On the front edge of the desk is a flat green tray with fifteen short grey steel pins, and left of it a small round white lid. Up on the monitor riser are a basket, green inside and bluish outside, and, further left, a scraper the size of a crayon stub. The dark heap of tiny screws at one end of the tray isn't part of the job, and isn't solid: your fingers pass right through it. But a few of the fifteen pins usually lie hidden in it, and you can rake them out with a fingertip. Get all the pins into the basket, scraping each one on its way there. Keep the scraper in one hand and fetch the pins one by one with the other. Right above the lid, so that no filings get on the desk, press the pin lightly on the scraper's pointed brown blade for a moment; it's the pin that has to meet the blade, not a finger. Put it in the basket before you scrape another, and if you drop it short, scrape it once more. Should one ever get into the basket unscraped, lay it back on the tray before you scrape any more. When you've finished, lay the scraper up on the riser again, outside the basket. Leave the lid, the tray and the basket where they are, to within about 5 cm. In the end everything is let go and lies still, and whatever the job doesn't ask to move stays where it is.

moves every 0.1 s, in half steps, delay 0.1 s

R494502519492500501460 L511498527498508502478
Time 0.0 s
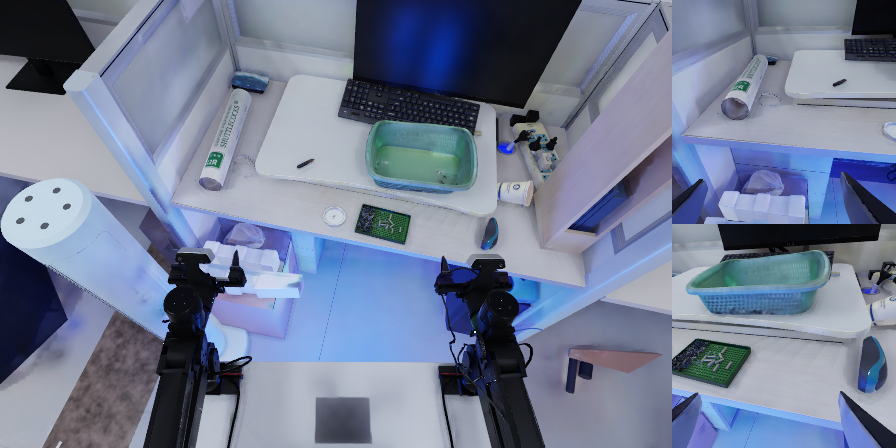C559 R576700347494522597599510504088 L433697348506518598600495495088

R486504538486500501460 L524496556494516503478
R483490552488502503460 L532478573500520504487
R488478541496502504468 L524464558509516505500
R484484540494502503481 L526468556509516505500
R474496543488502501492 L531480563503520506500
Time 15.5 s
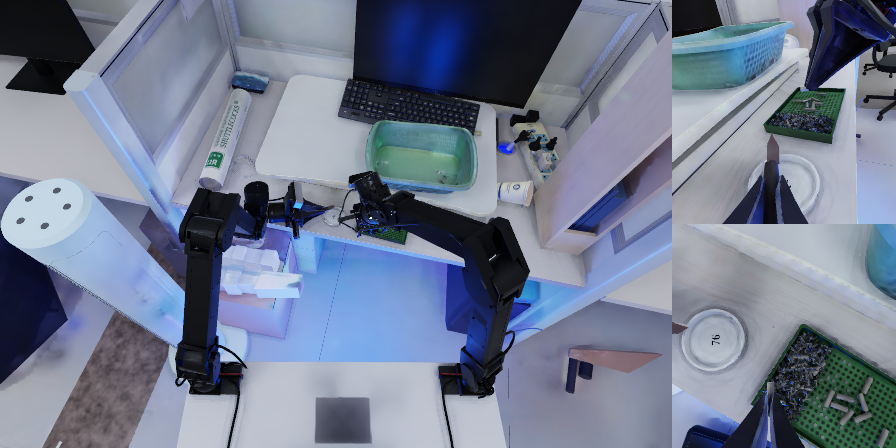C559 R517717388481583552594500533004 L494723394598509517516506401011

R456484504502478500497 L499492494504504500491
R462484504504484500497 L499492494
R464484504504486502497 L500488496506504497491
R468484503504488502497 L500488496506504497491
R474486503502490502497 L500488496506504497491
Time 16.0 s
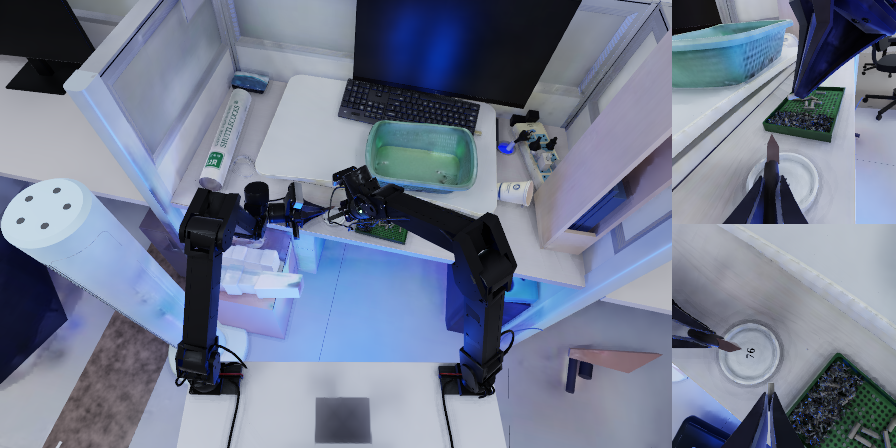C559 R510715390476583550590499544004 L494723394598510516516505401011

R476486502502492502497 L502488496504504498491
R478486502502492502497 L500488496504504498491
R476486500502492502497 L500490496504504498491
R476486500502490502497 L500490496504504498491
R482486500502492502497 L500490496504504498491
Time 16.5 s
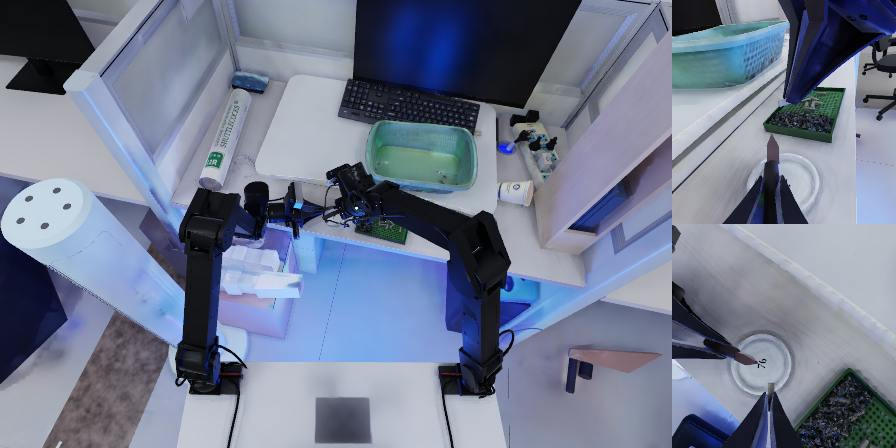C559 R506714391473583549587499549004 L494723394598510516516505401011

R488488499 L500490496504504498491
R492490499 L500490496504504498491
R492490497 L500490496506504497491
R492488497 L500490496506504499491
R492490497 L499490494504504500491
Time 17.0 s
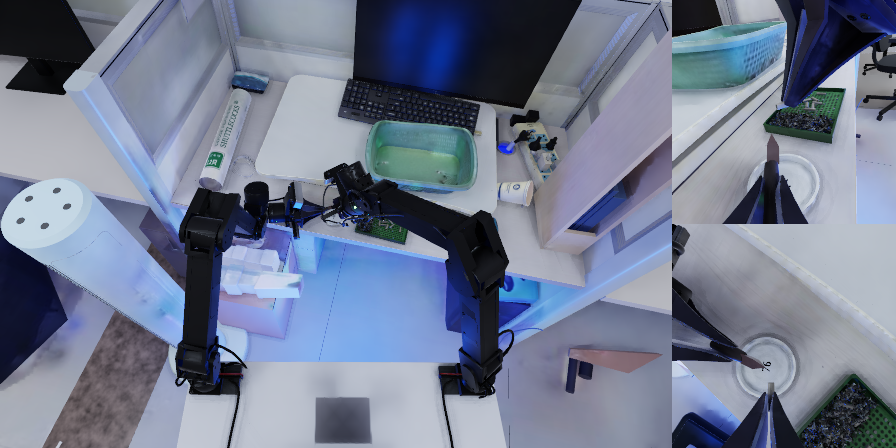C559 R505714391473583549587499550004 L494723394598510516516505401011

R492490497 L499490494504504498491
R492488497 L500486496506504497491
R492490497 L500486496506504497491
R492490497 L500488496504504498491
R492488499 L500488496504504498491
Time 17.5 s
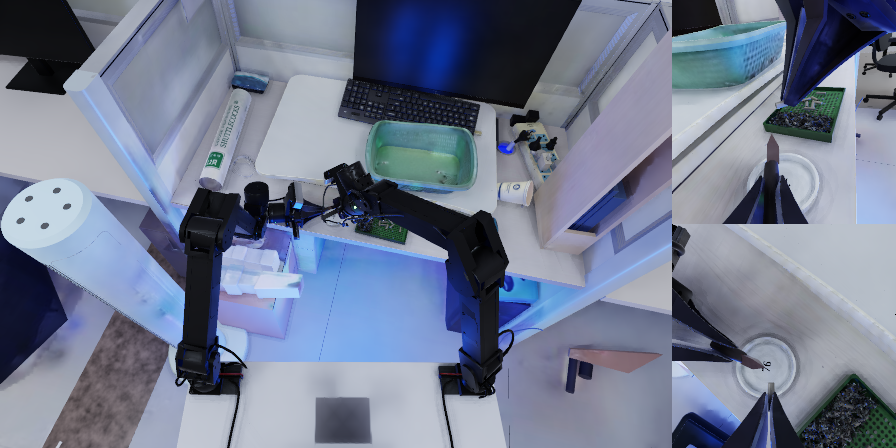C559 R505714391472583549587499550004 L494723394598510516516505401011

R494490497 L500488496504504498491
R494490497 L500488496504504498491
R492490499 L502488496504504498491
R492488499 L500490496
R492488497 L500490496
R494488499 L500490496
R492488499 L500492496
R492488497 L500492496
R492488497 L500490496
R492488499 L500492496
R492488499 L500492496
R494488499 L500492496
R494490497 L500492496
R492490497 L500492496
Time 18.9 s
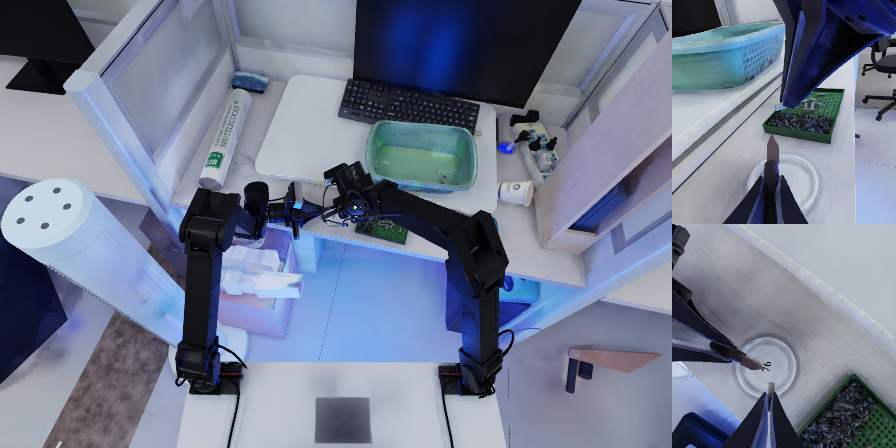C559 R505714391473583549587499550004 L494723394598509516515506401011

R492490497 L500492498
R494488497 L500494500
R494488497 L500496500
R492490499 L500496500
R488492499 L500494500
R482494500 L500496500
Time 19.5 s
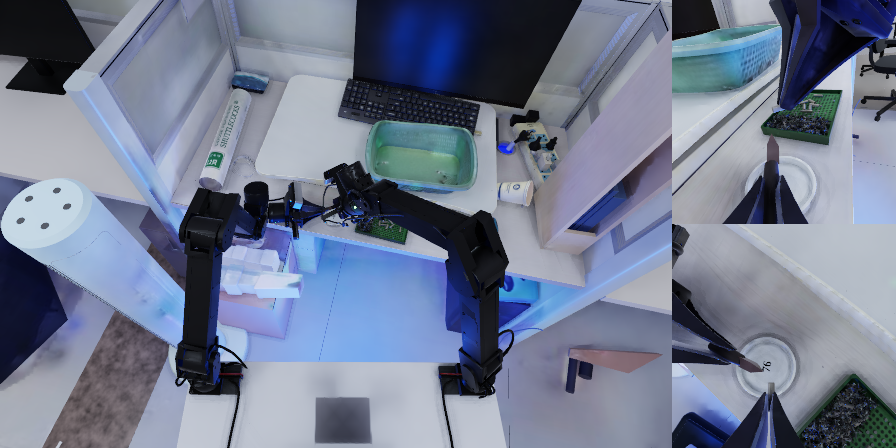C559 R505715391473583549587499550004 L494723393598509515515506401011

R478494502 L500496500
R476492502 L500496500
R478494504 L500496500
R480494504 L500496500
R482494504 L500496500
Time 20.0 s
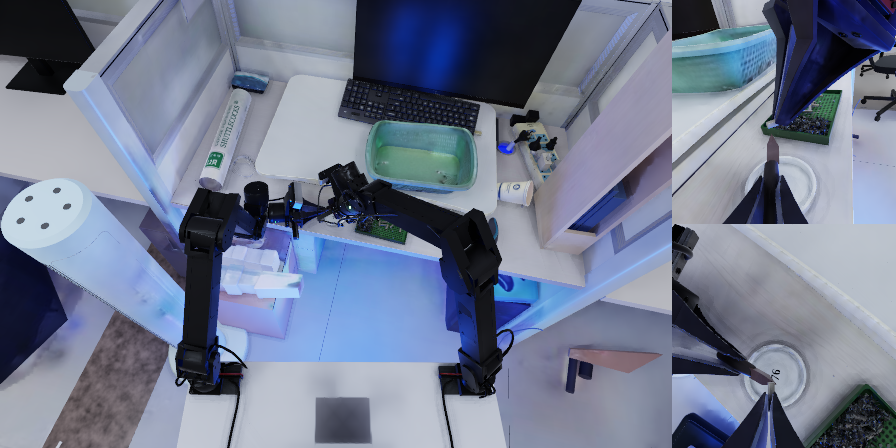C559 R501716392472583548586499551004 L494723393598509515514506401011

R488496501
R492500499
R494504499
R496502498
R498506498
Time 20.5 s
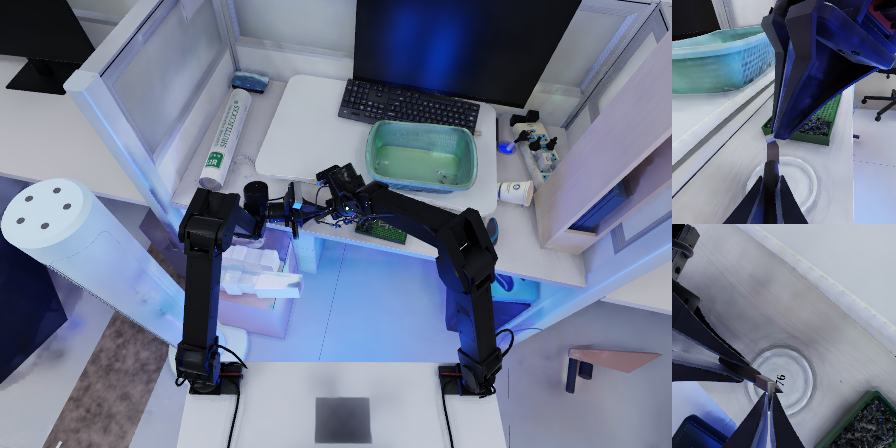C559 R500717392471582549586500551004 L494722394598509515515506401011

R499510494
R501512494 L502496498
R500500500 L502496496
R500500500500500500497 L504494496504504500491
L504494496504504500491
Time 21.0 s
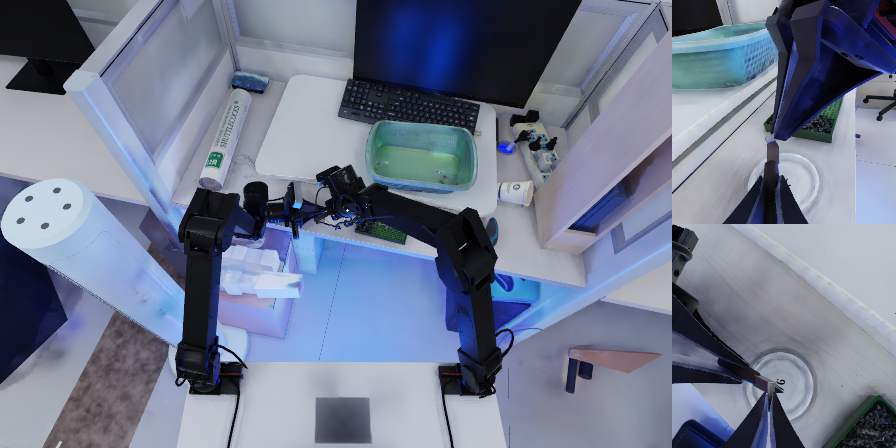C559 R500718393471581550586500551004 L494723394598510517516505401011

L504494496
L504492496504504498491
L504492496504504498491
R500502498 L504492496504504498491
R502508496 L504492496504506498491
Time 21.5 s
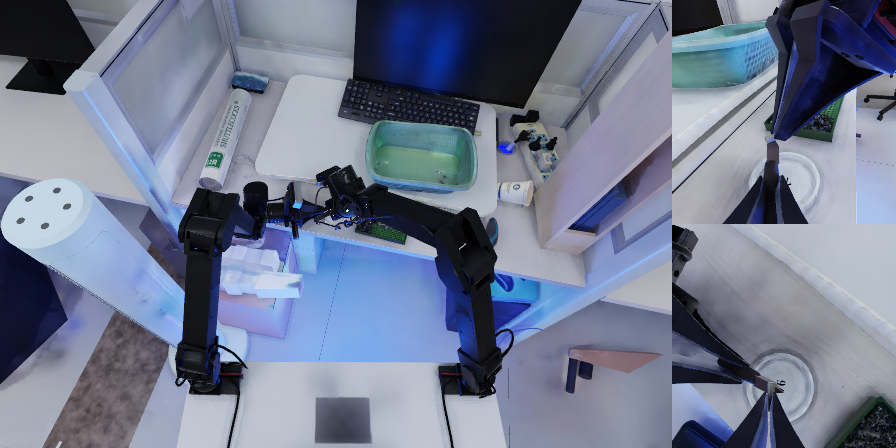C559 R500718393470581550586500551004 L494723394598510517517505402011

R502506496 L503492494504506498491
R504506496 L505492493504506498491
R504504496 L505492493504506498491
R504504496 L505492493504506498491
R528466499502508500497 L505492493504506498491
R555428504504518502497 L505492493504506498491
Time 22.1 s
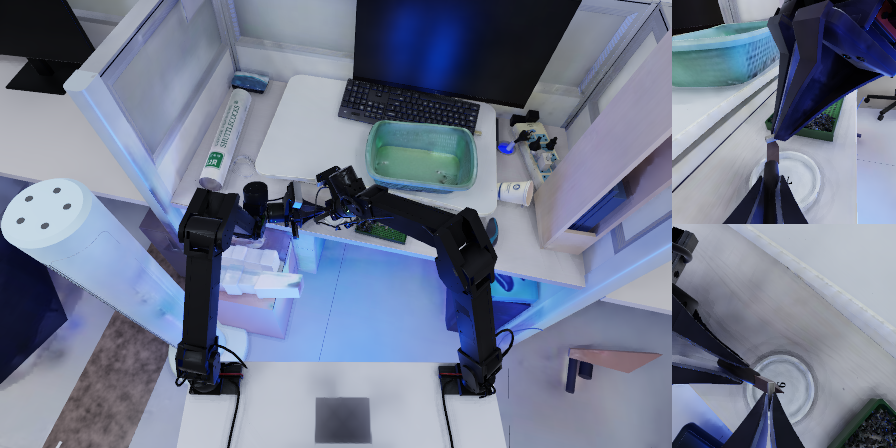C559 R500718392470581551586500551004 L494723394598509516515505401011

R572400519508526503497 L502494498
R574388533513530507497 L496502504
R574398539513530509497 L496504504
R577404542511532509497 L496504504
R571428547509530507497 L498506504
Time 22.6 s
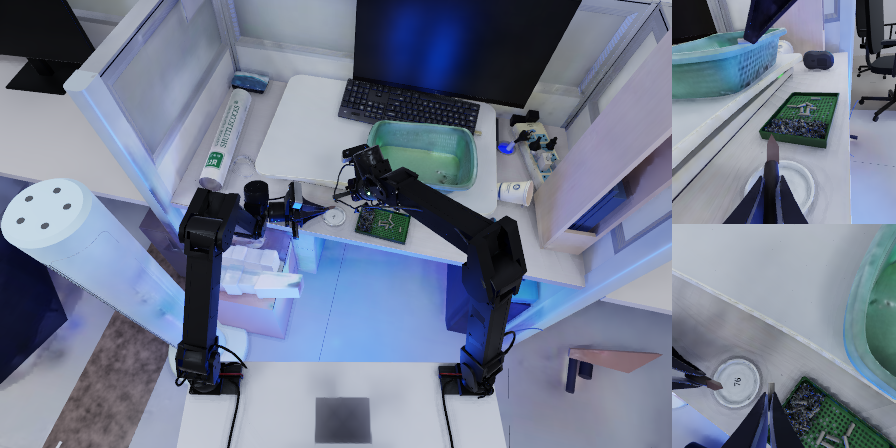C559 R518697399479576561595501531004 L495722393599508513513507401011

R565452546506528503497 L498504504
R561466544504526502497 L498504504
R537478528502516502497 L498506504
R537494530500516502497 L498504504
R542502542498518500497 L498504504
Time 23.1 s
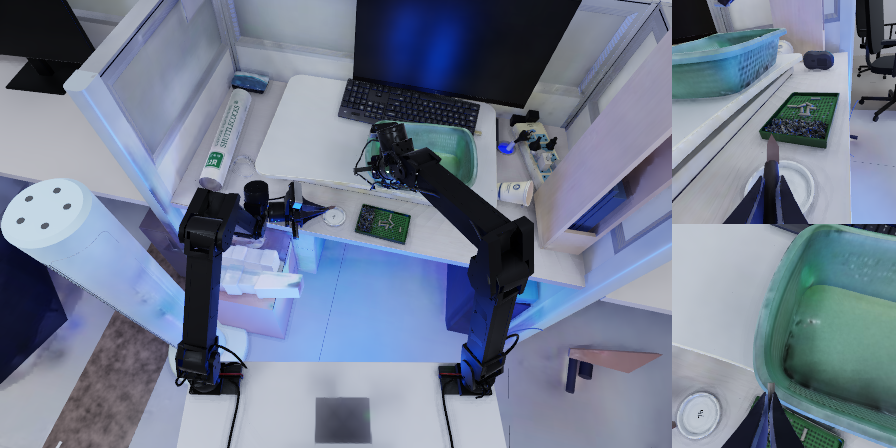C559 R530692408489575566599502515004 L495722393599508513513507401011

R556506553498522500497 L498506504
R542498534500516500497 L498506504
R535504533500514500497 L498504504
R540510540498516500497 L498504504
R549522549496520500497 L498506504
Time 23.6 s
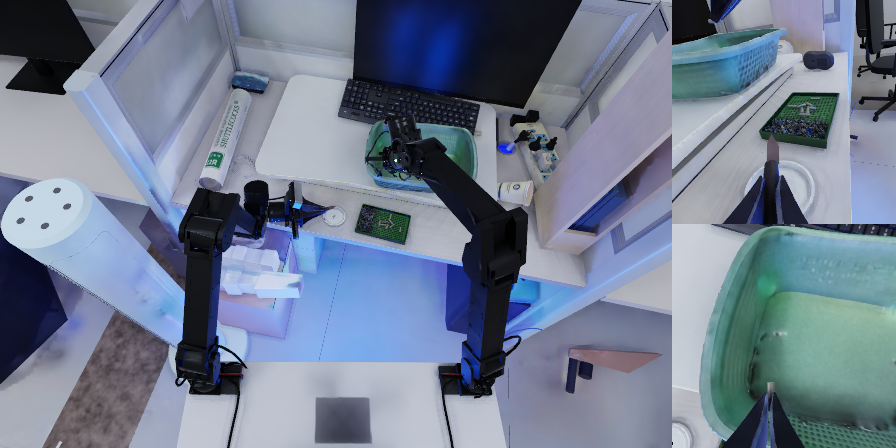C559 R540696418498577564600501502004 L495722393599508513513507401011

R539512532498516500497 L498506504
R533516529500512500497 L498504504
R532522537498512500497 L498504504
R537532543498514498497 L498506504
R533522529498512498497 L498506504
